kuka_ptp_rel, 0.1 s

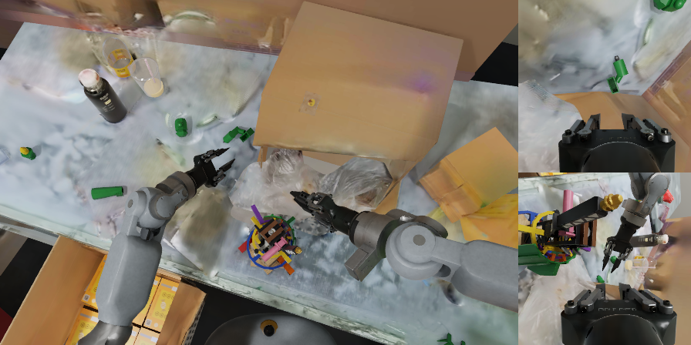R joints -138 -22 86 137 -1 -18 -18, 405 -55 290, 53 61 -58, 42 40 81, 21. L joints 60 -62 -18 -96 -159 -10 -44, 586 102 118, 64 -57 -52, 76 35 55, 34. Camera 151 36 1158, 34 -1 -94, -4 -100 0

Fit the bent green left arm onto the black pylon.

R: PTP_REL {A1 0.17, A2 -1.90, A3 1.31, A4 -1.84, A5 4.75, A6 -0.43, A7 -1.94}
R: GRIP(21.5)
L: PTP_REL {A1 -1.71, A2 -1.59, A3 0.29, A4 1.22, A5 0.51, A6 -4.32, A7 -0.22}
L: GRIP(33.7)
